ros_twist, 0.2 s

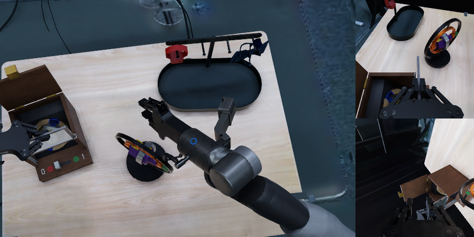R 412 29 286, 69 57 -46, -50 -9 -86, 25. L 405 265 207, 21 -85 -48, -97 -24 0, 4. Camera 120 -1 1121, 30 -4 -95, -13 -99 0

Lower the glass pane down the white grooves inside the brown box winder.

right_twist: {linear: {x: 0.000, y: 0.000, z: 0.000}, angular: {x: 0.00, y: 0.00, z: 0.00}}
right_gripper: {position: 0.026}
left_twist: {linear: {x: 0.001, y: 0.000, z: -0.026}, angular: {x: 0.00, y: 0.00, z: 0.00}}
left_gripper: {position: 0.000}
